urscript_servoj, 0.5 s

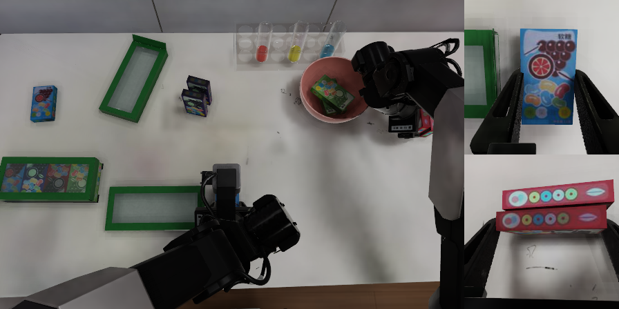R joints 9 146 -120 62 -48 111, 459 -386 30, 12 -73 -67, -96 9 -27, 88. L joints -61 121 -78 30 29 -55, 266 21 41, 50 0 -86, -1 -100 -1, 45. Camera 183 14 622, 30 -1 -95, -2 -100 0
servoj([0.1504, 2.5432, -2.1026, 1.0907, -0.8357, 1.9370]) # right
rq_move(27) # right
servoj([-1.0567, 2.1144, -1.3638, 0.5153, 0.5097, -0.9668]) # left
rq_move(138) # left

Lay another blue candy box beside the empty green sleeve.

rq_move(39) # right
servoj([-1.0581, 2.1094, -1.3536, 0.4947, 0.5083, -0.9645]) # left
rq_move(150) # left
